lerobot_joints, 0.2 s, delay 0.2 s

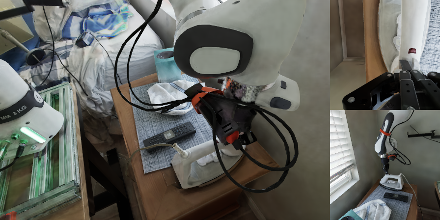R joints -28 34 -4 -118 -2 148 -27, 483 -302 133, -8 0 -100, 2 100 0, 0. Camera 280 -492 557, 17 65 -74, 91 -40 -14
{"j1.pos": -27.8, "j2.pos": 33.8, "j3.pos": -3.5, "j4.pos": -117.9, "j5.pos": -2.1, "j6.pos": 148.5, "j7.pos": -26.8, "grip.pos": 0}

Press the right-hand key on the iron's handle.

{"j1.pos": -27.5, "j2.pos": 30.8, "j3.pos": -3.6, "j4.pos": -118.4, "j5.pos": -2.2, "j6.pos": 145.8, "j7.pos": -26.8, "grip.pos": 0}
